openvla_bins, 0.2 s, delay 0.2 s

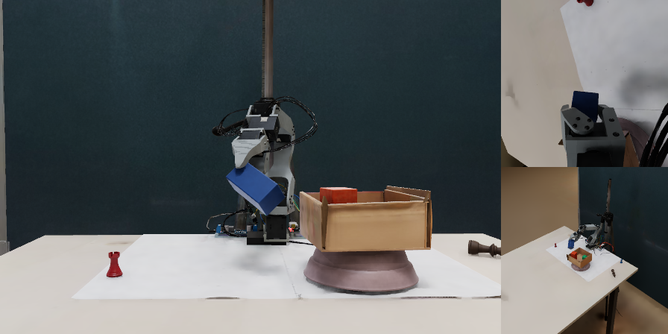R -6 6 512, -18 79 -59, 26 61 75, 29. Camera 141, 0 -100 -5

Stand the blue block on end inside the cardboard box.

140 116 124 127 58 172 0
